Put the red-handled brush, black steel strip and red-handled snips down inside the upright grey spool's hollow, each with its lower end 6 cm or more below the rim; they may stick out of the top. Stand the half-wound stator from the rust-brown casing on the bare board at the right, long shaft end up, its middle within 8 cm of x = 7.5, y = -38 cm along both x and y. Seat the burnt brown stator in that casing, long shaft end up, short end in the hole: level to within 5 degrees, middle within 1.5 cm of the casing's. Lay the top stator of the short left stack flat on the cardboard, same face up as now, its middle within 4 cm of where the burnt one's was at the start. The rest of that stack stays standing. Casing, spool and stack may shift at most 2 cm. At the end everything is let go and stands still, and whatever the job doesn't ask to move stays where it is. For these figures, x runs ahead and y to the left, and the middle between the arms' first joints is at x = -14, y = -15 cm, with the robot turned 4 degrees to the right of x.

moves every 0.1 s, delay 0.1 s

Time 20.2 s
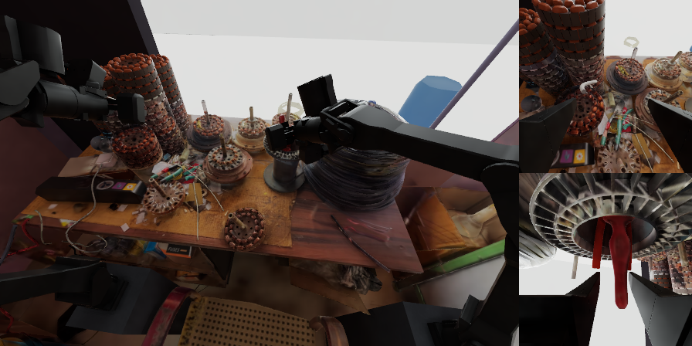C550 R522590369471557577408505462034 L417571363510562578599499488086

R510490480496503506500
R515486473492507512500
R522488466485512520500
R528491462480516525500
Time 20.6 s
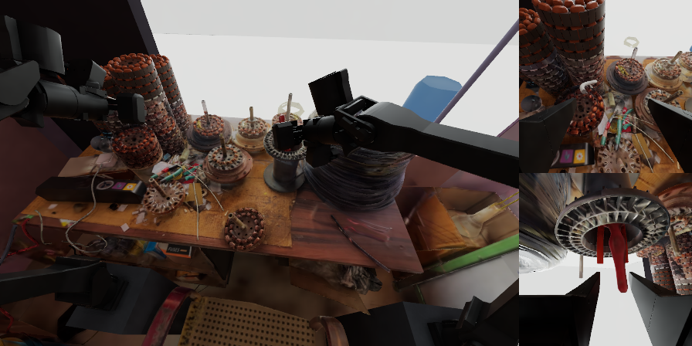C550 R527584359470560574405488472034 L417571363510562578599499488086

R533497457477519527500
R535500454477521527500
R538506452478522525500
R539510451478522524500
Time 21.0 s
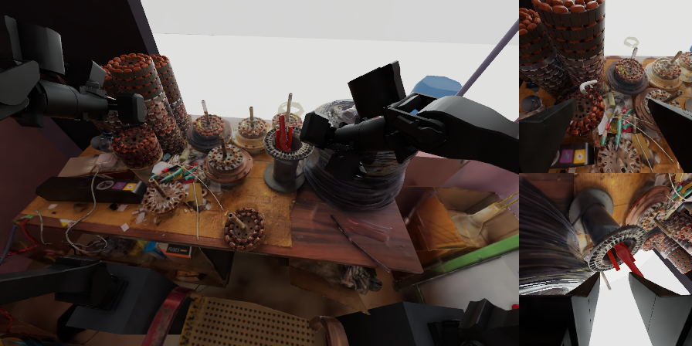C550 R541583341467570564414450510034 L417571363510562578599499488086

R540513450478524523500
R540516450477525523500
R539520452478526521500
R538523454478527520500
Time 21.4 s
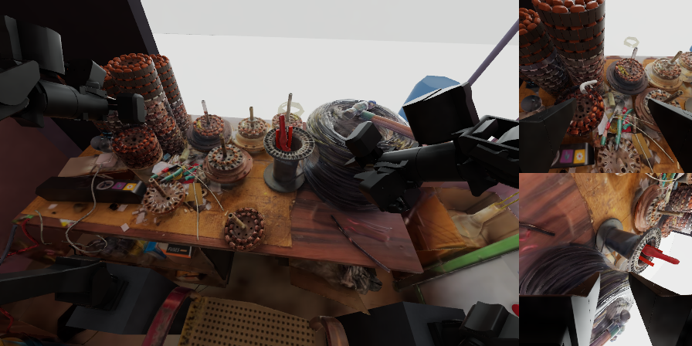C550 R558588321465577554444437554034 L417571363510562578599499488086

R535527457479528519500
R534528460480529519500
R530531463480530518500
R529532465480531518500
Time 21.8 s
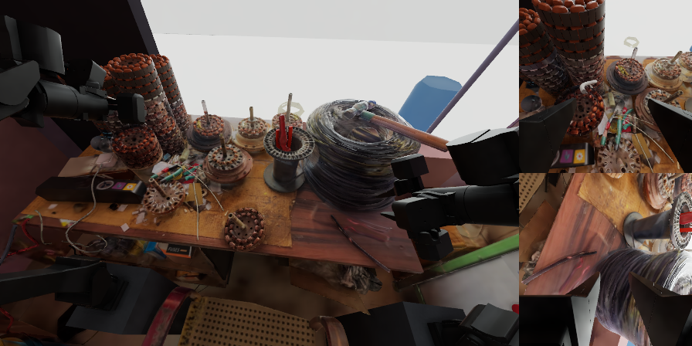C550 R572601303466582545495450587034 L417571363510562578599499488086

R525535469481531517500
R522536473482531517500
R518538478482531516500
R516539481482532516500
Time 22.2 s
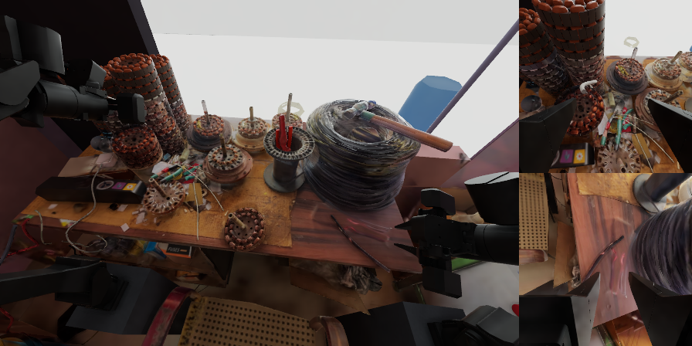C550 R581615292466585540544477587034 L417571363510562578599499488086

R511536486484528514500
R508532491487524512500
R504522495491516508500
R503514496494510505500
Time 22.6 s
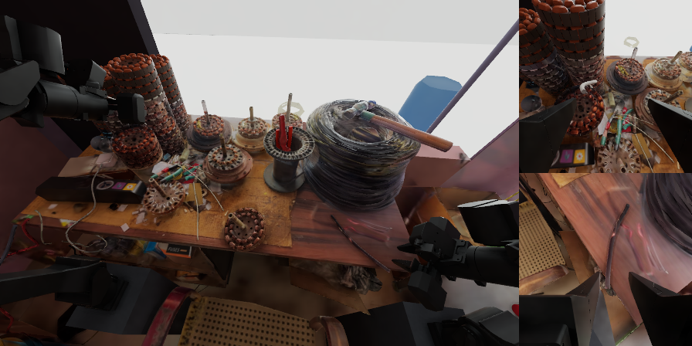C550 R584626289465587536570498572034 L417571363510562578599499488086

R501506498498504502500
R500503499
hold
hold
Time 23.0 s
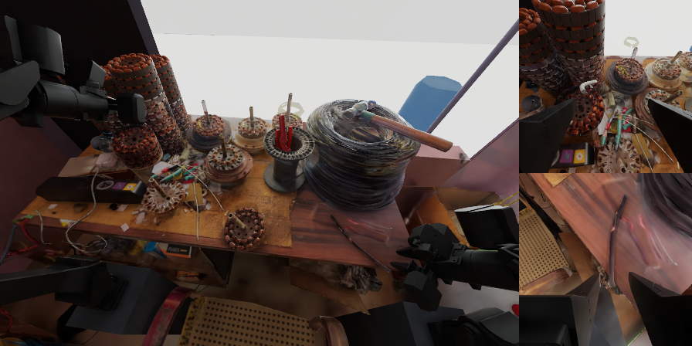C550 R584627288465587536571499570034 L417571363510562578599499488086

hold
hold
R500505501
R499510503
R497521505
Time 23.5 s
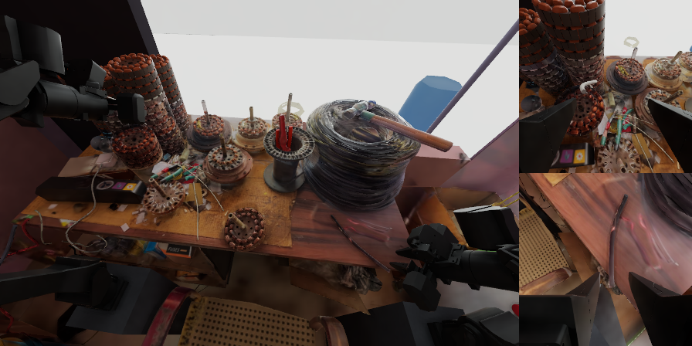C550 R583630289465587536571499570034 L417571363510562578599499488086

R495528507499500501500
R496529506
R498525504
R499517501
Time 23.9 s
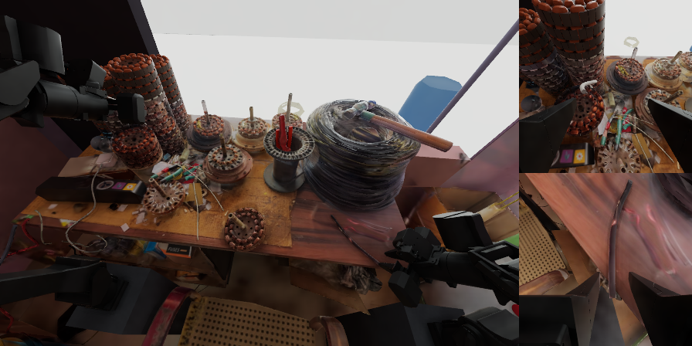C550 R582640291465587535571500570034 L417571363510562578599499488086

R499510500
R500504500500500500466
R500501500500500500466
R500500500500500500480
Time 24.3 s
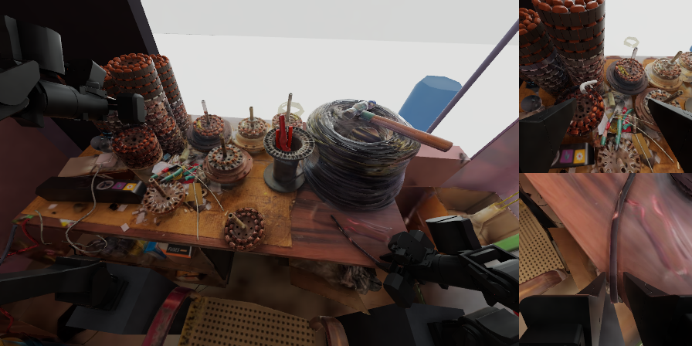C550 R582642291464587535571501570000 L417571363510562578599499488086

hold
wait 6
R500500500500500500526
R500500500500500500526
R499502500500500500523
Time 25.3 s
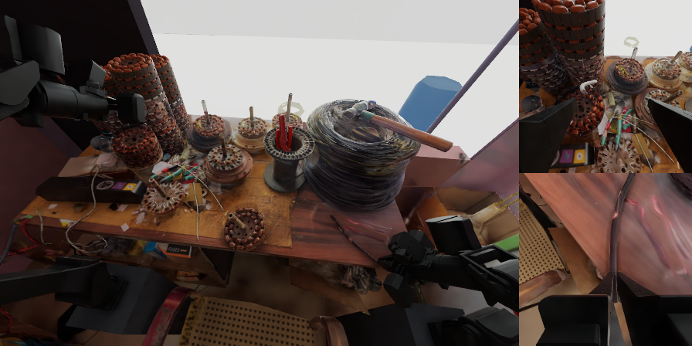C550 R582642291464587535571501570028 L417571363510562578599499488086

R498503499
R499503499
R500503499
hold
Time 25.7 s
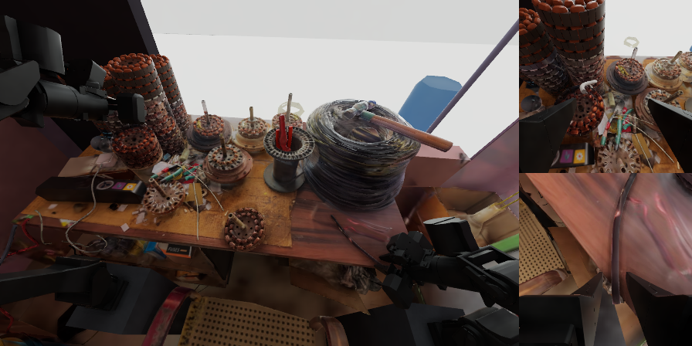C550 R582643290464587535571501570028 L417571363510562578599499488086

hold
hold
hold
R500501500500500500495
R500502500500500500495
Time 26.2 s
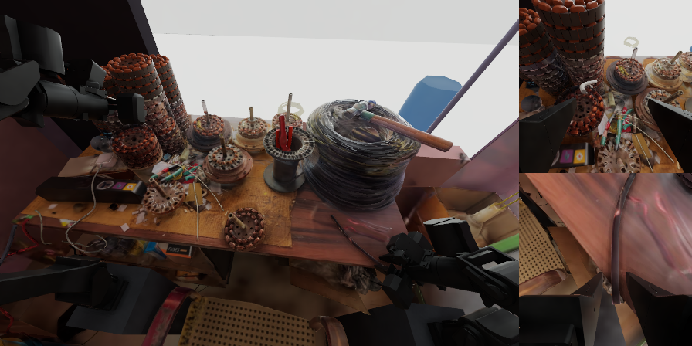C550 R582643290465587535571501570022 L417571363510562578599499488086

R500501500500500500476
R500501499500500500482
R500501500500500500491
R500501499500500500493
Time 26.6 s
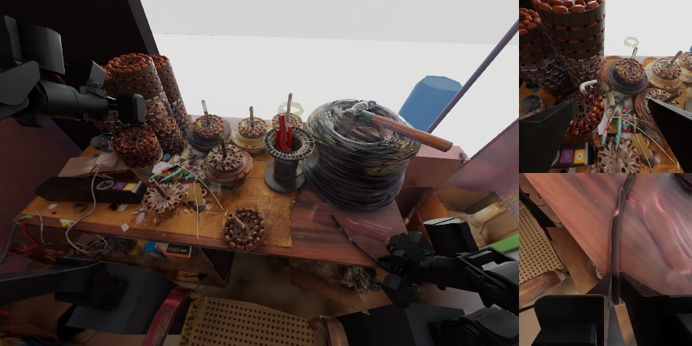C550 R582643291465586536571500570008 L417571363510562578599499488086

R500500499500500500493
R500501499499500500493
hold
hold
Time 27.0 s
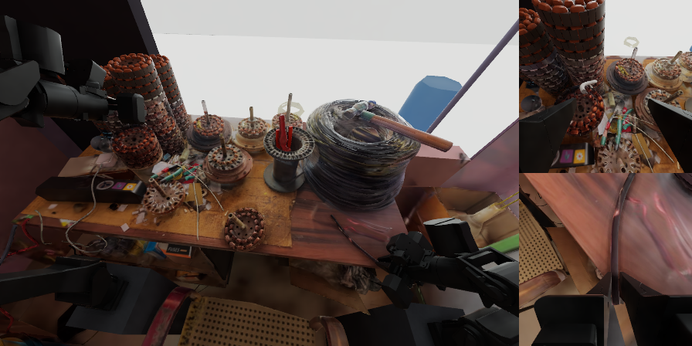C550 R582643291464586536571500570008 L417571363510562578599499488086

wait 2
R502493498
R503486497
R503472497505493497493
R503462497509487493493
R499455502516477488493
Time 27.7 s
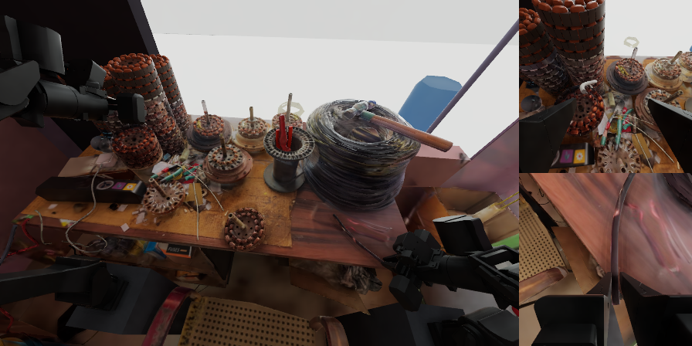C550 R583634289465586536565494576008 L417571363510562578599499488086

R495453507520469484493
R490450513523466482493
R487448515523466482493
R483445520523467481493
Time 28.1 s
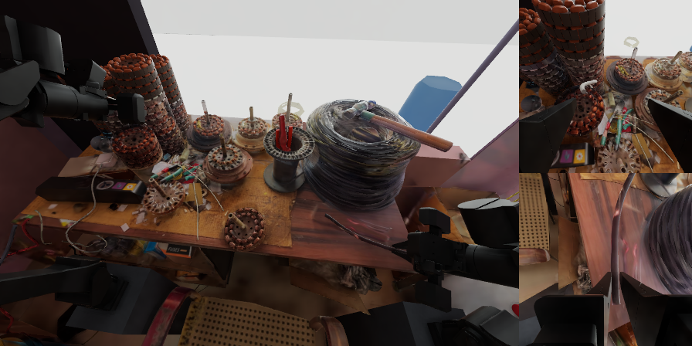C550 R579613294466582546514456589008 L417571363510562578599499488086

R481443523524468481493
R478442527524469480493
R477442530525470480493
R474443533524473479493
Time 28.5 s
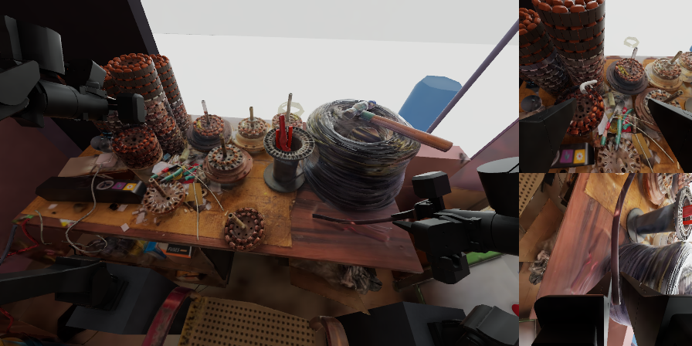C550 R570590305464575556463434565008 L417571363510562578599499488086

R473444534524475480493
R470445536524477480493
R471447538524478479493
R469450540524480477493
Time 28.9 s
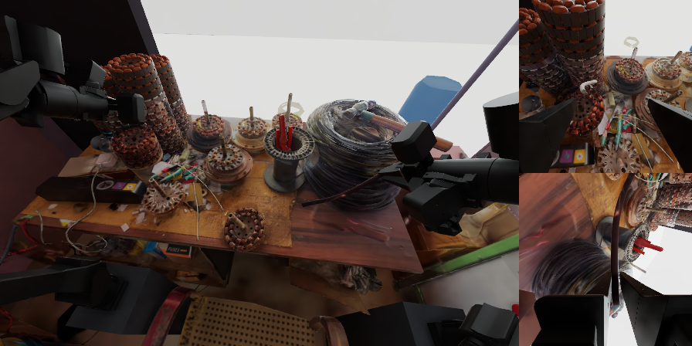C550 R558570321464565567428435524008 L417571363510562578599499488086

R468452542525482477493
R466456544526482475493
R466460546526483474493
R465468547526486472493
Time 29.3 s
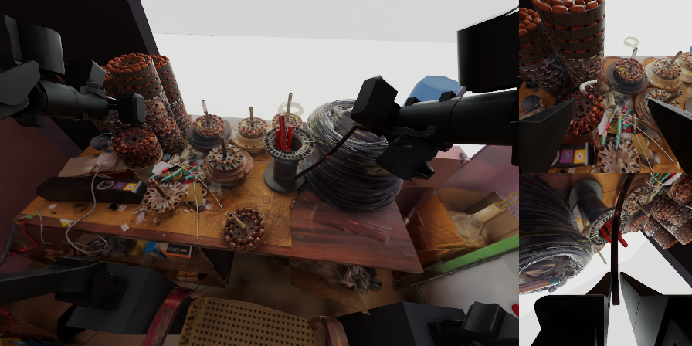C550 R546556337465554576410459488008 L417571363510562578599499488086

R465473548526488471493
R471484541522491474493
R477491534518493478493
R485496523512496486493
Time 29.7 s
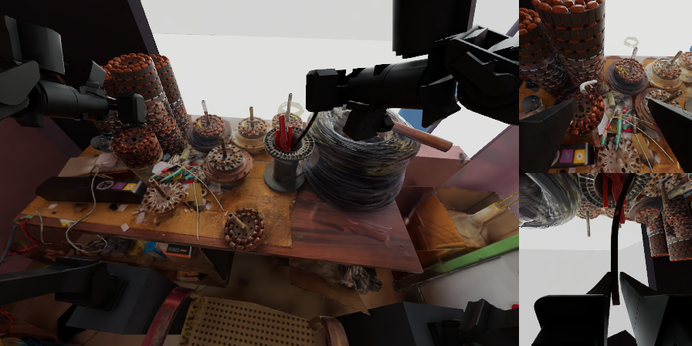C550 R534550354470542586406500467008 L417571363510562578599499488086

R490497514508498491493
R496498506504499496493
R498498502
hold
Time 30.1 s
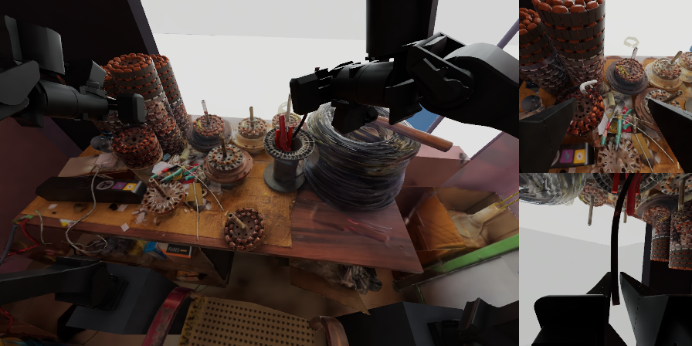C550 R531550358471538588407511464008 L417571363510562578599499488086

R501498500
R501498500
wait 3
R502502504
R503507507
R502523508499501499493
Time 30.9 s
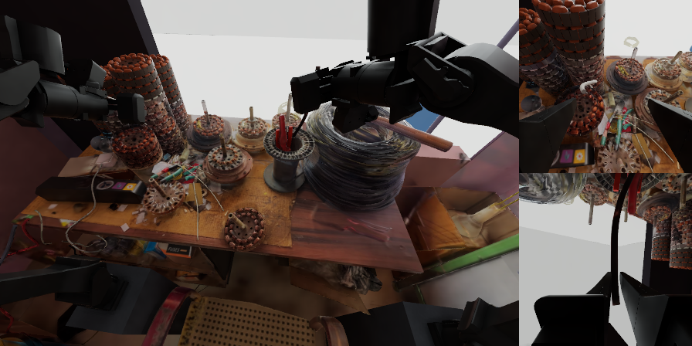C550 R532551359471538588407510465008 L417571363510562578599499488086

R499534506498501498493
R495542506496500496493
R492543507495500495493
R492541508495500495493
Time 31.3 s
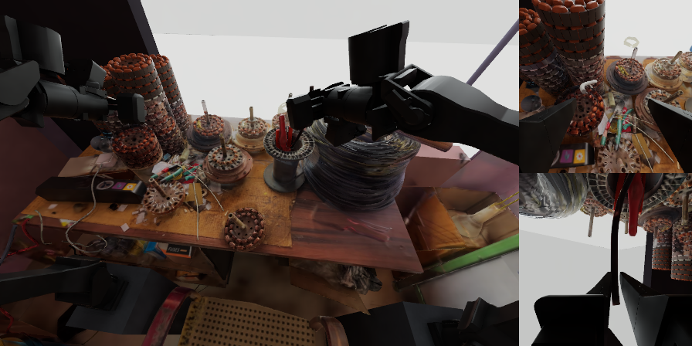C550 R531565361473543586407512464008 L417571363510562578599499488086

R493540508494500495493
R494535507495500496493
R496533507495500497493
R496531507495500498493
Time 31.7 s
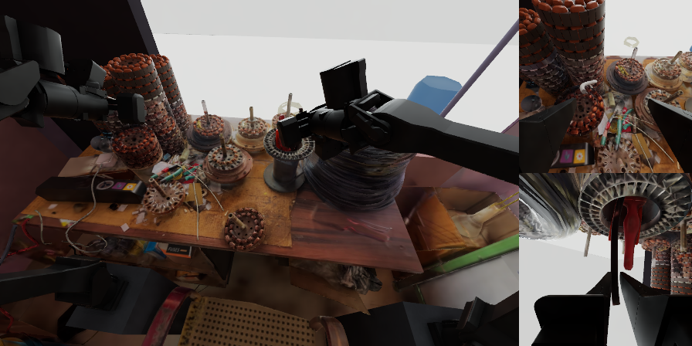C550 R528580364475550583408515463008 L417571363510562578599499488086

R497530507495500498493
R498524506496500498493
R499519504497500498493
R500511502498500499522
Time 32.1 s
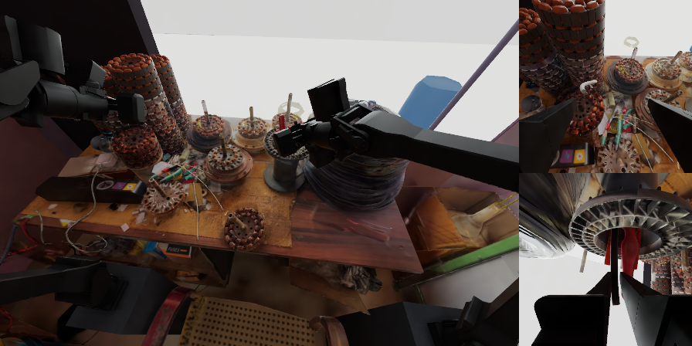C550 R527590366477556580409515462009 L417571363510562578599499488086

R500509501499500500522
R500505500500500500519
R500503500
hold
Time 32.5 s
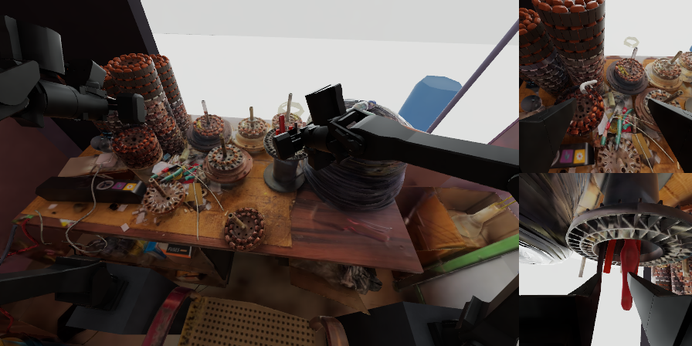C550 R527591366476556579409515462028 L417571363510562578599499488086

hold
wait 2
R502497495 L505503497500502500500
R503493489 L510505494500503500500
R509488480497504508505 L521512490499507500493
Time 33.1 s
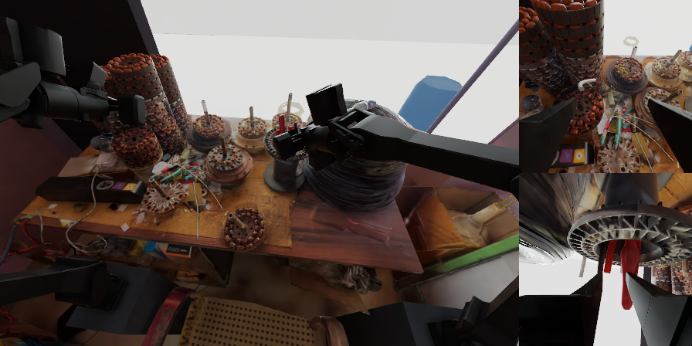C550 R528589363477556579408514463028 L420573361512562577599499485083

R514485475494508515505 L529515488499510500493
R520484472490514524508 L534520490499512501495
R523484472488517530506 L535520493500512501500
R528485472487520533509 L535521497500511500494
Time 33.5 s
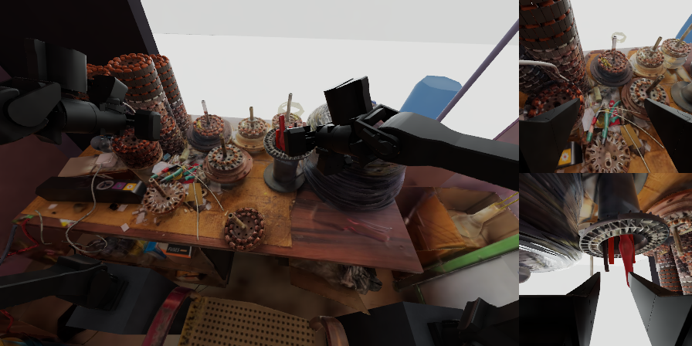C550 R535583354475558578403484480037 L431580358522563574596500471072

R531485473487521533506 L535520500500511500500
R532487474487521532509 L535521503499510500493
R533488476487522531506 L535523505499509501500
R535490477487523531509 L534523508500508500493
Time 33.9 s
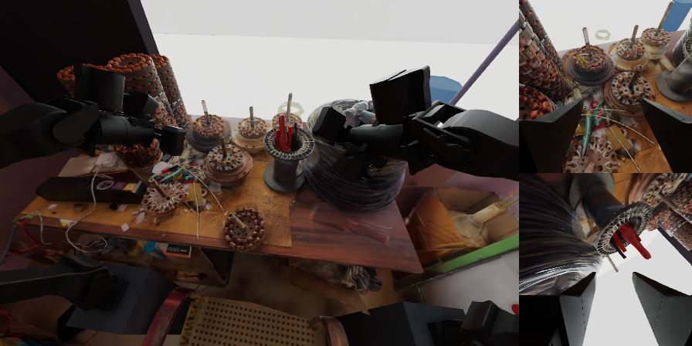C550 R548577343473559576419443516047 L445588358532564570591500458063

R536491478487524530505 L532523510500507500500
R537493480488524530509 L530524513500506500492
R538493481489525529505 L530524515499506501500
R538495483490526529508 L527524517499505501492
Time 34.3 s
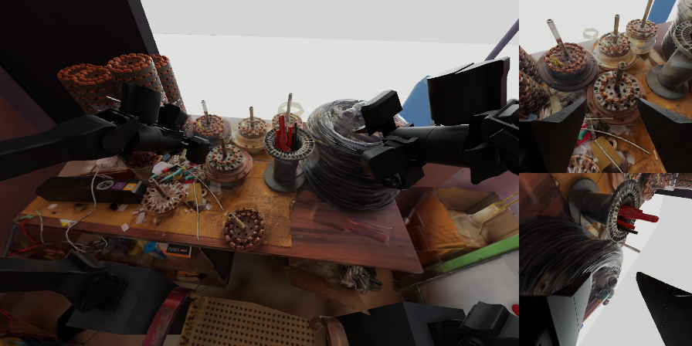C550 R562573335476560576460423549057 L458598363538564566587500450053

R538496484490527529505 L525524520500503500500
R538497487491527528508 L518518517500502500495
R537498488491528528505 L512512512
R537499490493529528508 L505504506
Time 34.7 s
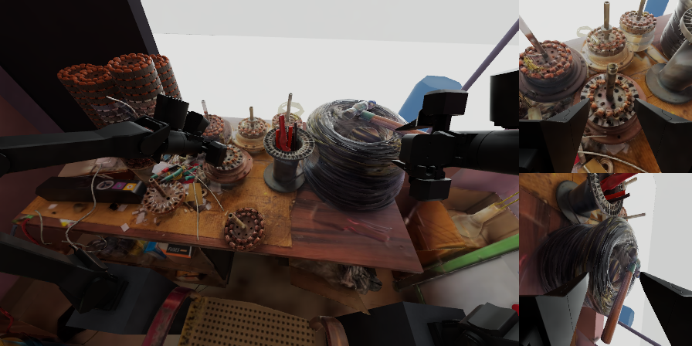C550 R578571330483562577514424564065 L465606369540565564585500447047

R537500491494529527505 L501501502
R537501494495529527508
R536501495496530527505
R536502497497530527508
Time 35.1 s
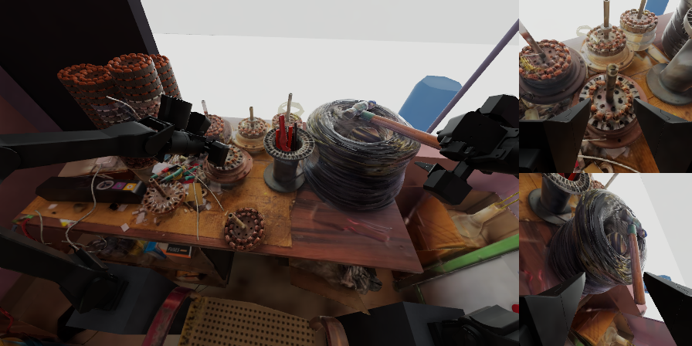C550 R595571327495562578570446547074 L465607370540565564585500447050

R535503498498530527505
R535504501499530527508
R534504502500530526505
R531505503500527524506
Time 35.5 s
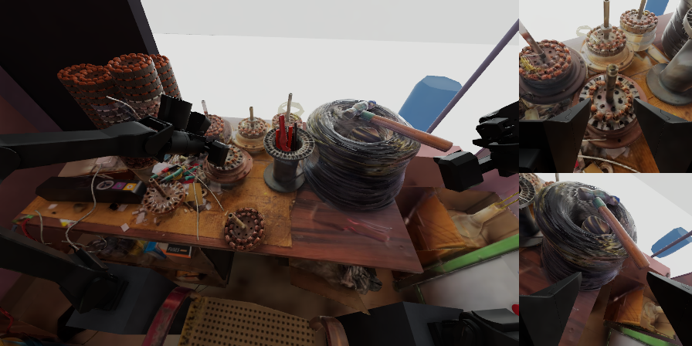C550 R609573327506563577597478510082 L465607370540565564585500447050

R527506504501524522500
R518504503501517515500
R512503502500511509500
R505502501500505504500
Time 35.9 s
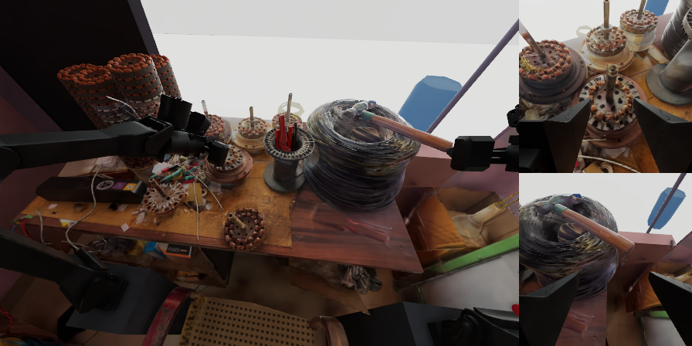C550 R615574328511564576599496490083 L465607370540565564585500447050

R502500500
hold
hold
hold
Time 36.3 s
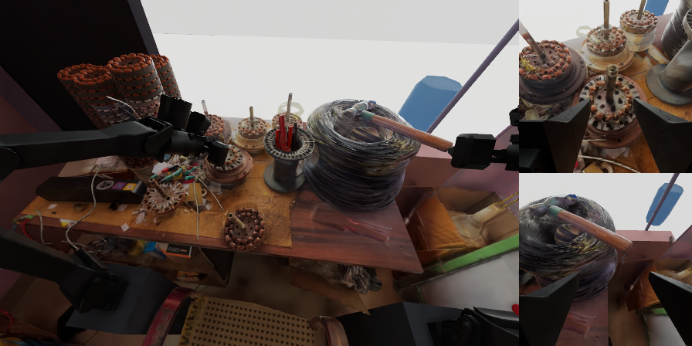C550 R615574328511564576599497488083 L466607370540565564585500447050

L503505505
L506509510
L511515517
L513518521
L511516518
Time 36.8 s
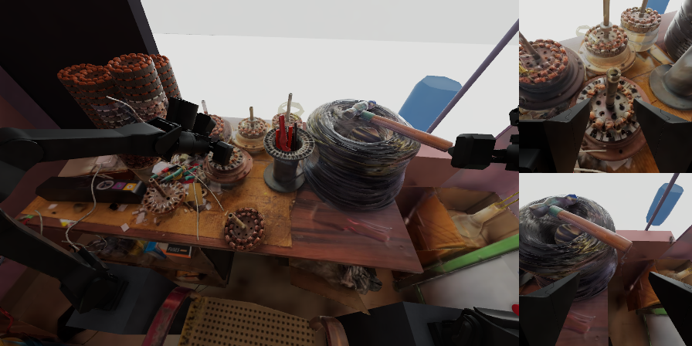C550 R615574328511564576599497488083 L470613376540565564585500447050

L509513514
L506508509501500500460
L504505506501500500460
L501502503500500500465
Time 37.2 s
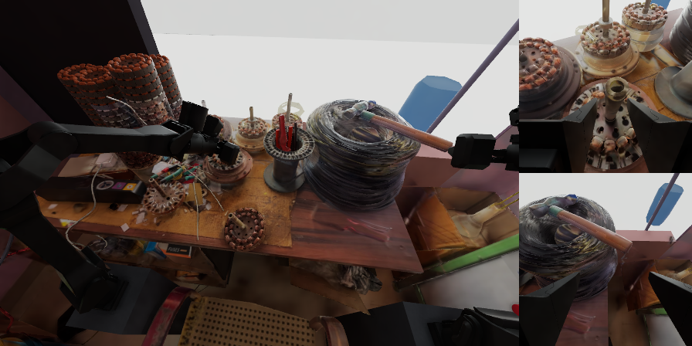C550 R615574328511564576599497488083 L471616380540565565585501447013

L500501501500500500487
L501501500500500500489
L501502500500500500489
L501502500500500500489
L501502499
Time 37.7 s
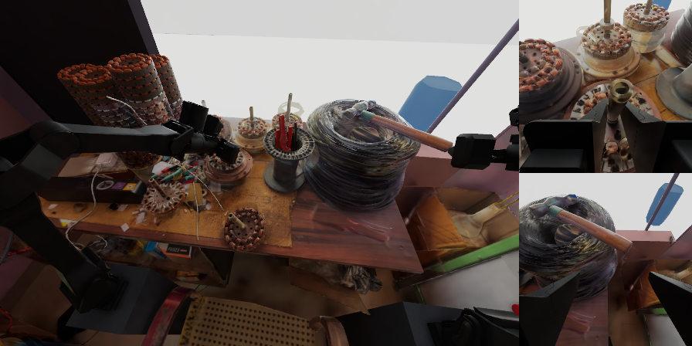C550 R615574328511564576599497488083 L471616380540565565585501448012

hold
hold
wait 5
L500491501
L501482501501500499490
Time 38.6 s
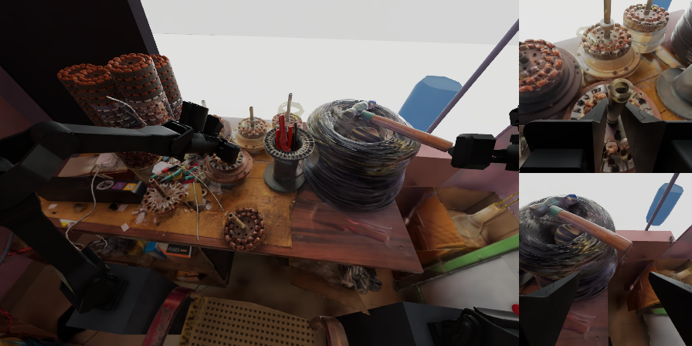C550 R615574328511564576599497488083 L471616380539566564585501448011

L502474495501501499490
L503468490502502499490
L507466475503505498490
L511469462503507498490
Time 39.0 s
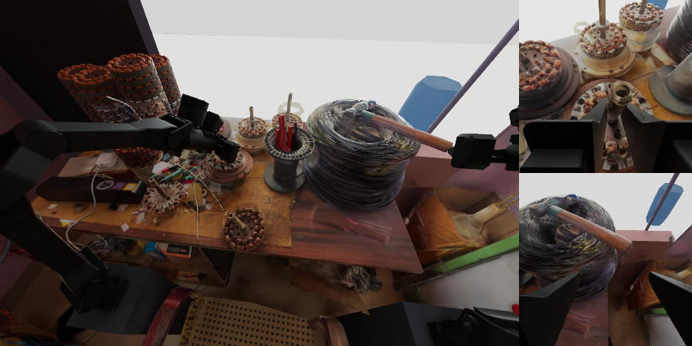C550 R615574328511564576599497488083 L473608372542566562583501443011

L519475451502511498490
L524478447501513499490
L530480448502514498490
L534482449502515498490
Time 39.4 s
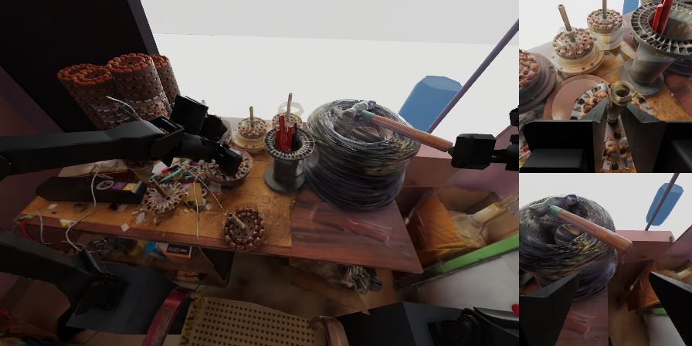C550 R615574328511564576599497488083 L484602351553567553570500429011

L538488452502515498490
L541489454502516498490
L546493458501516498490
L549493461501515498490
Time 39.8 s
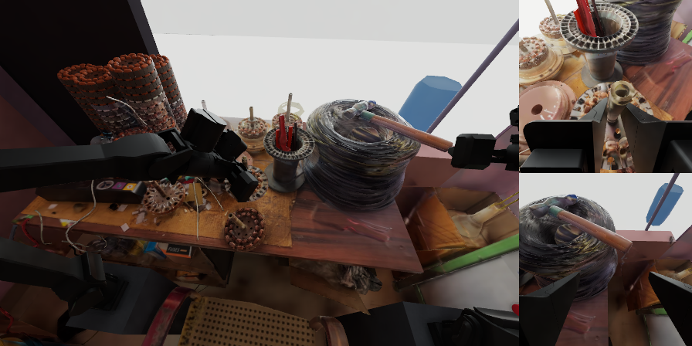C550 R615574328511564576599497488083 L498602335562567541555501417011

L552496465501513497490
L553498468502513497490
L555501473502512497490
L556503476501510497490
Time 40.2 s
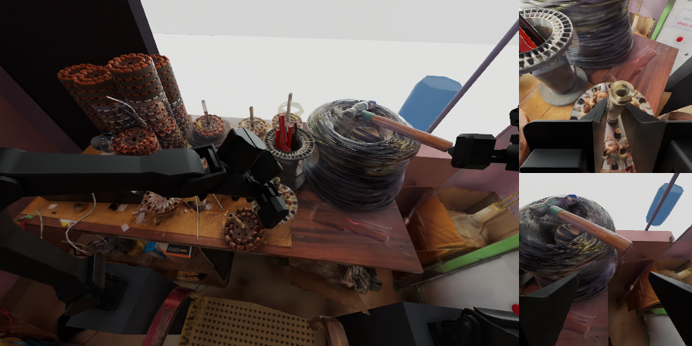C550 R615574328511564576599497488083 L519605321568567529539500408011

L558505481501508497490
L557506484501507497490
L557511488501506497490
L555515492501505497490
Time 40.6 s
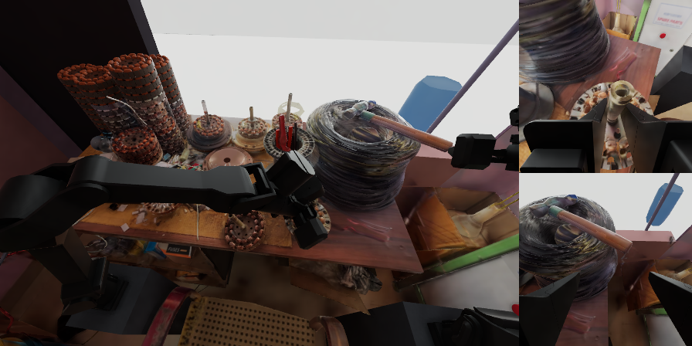C550 R615574328511564576599497488083 L541614313571567521528501404011

L547518496501503497490
L538520499501502497490
L524514501500501497490
L513506502501500497490
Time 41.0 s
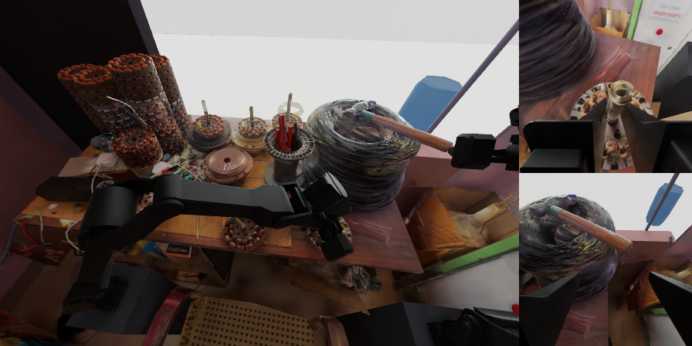C550 R615574328511564576599497488083 L555627311571568518524501403011

L507495502501500496490
L504489502501500496490
L503486501501500497490
L502487502
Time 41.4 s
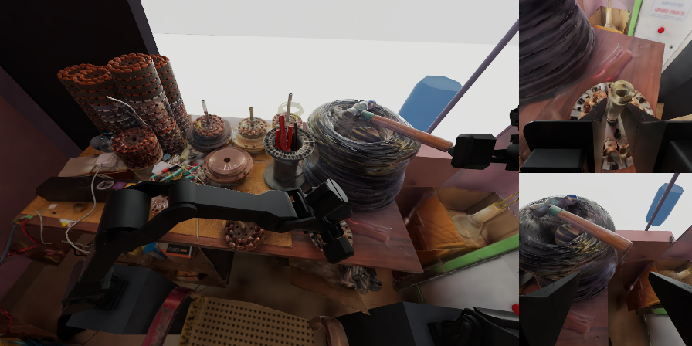C550 R615574328511564576599497488083 L556629312572567518524501403011

L502487503501499497490
L503487501501500497490
L502490501
L501495501
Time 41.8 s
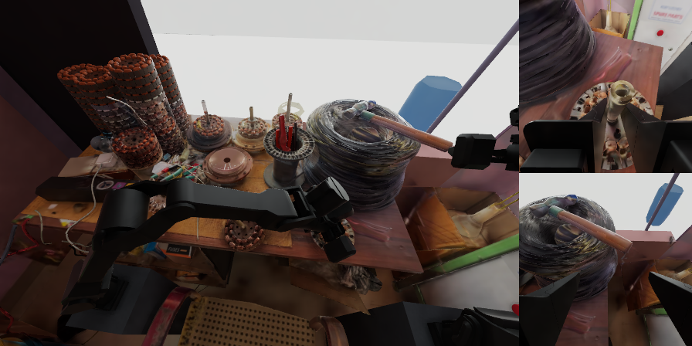C550 R615574328511564576599497488083 L557626312573565519524501403011

hold
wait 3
L501504500
L500508500
L500513500
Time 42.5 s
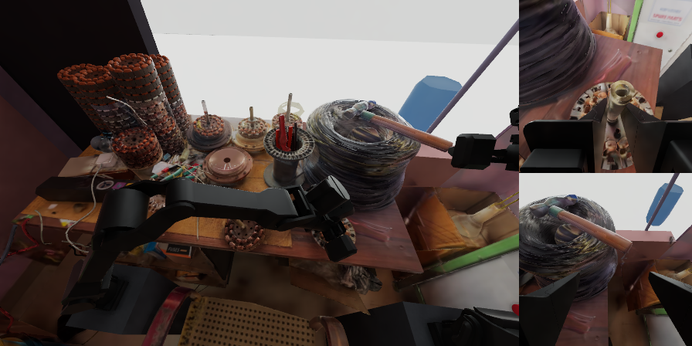C550 R615574328511564576599497488083 L557627312574565519524501403011

L500513501
L501510500500500500534
L500508500500500500534
L499506500499500500530
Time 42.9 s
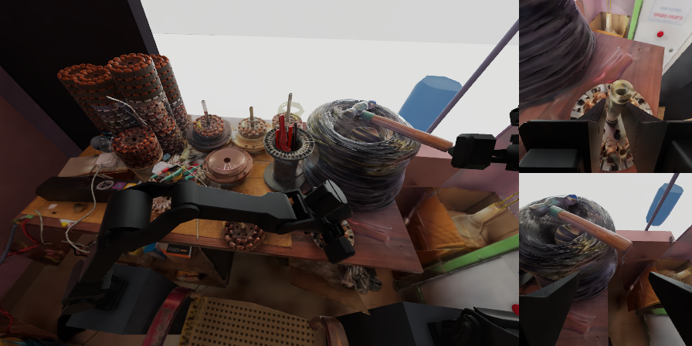C550 R615574328511564576599497488083 L558626312576562520524501403037

L497511500499500502508
L496514499499500503500
L497511500
L497512500499499503500
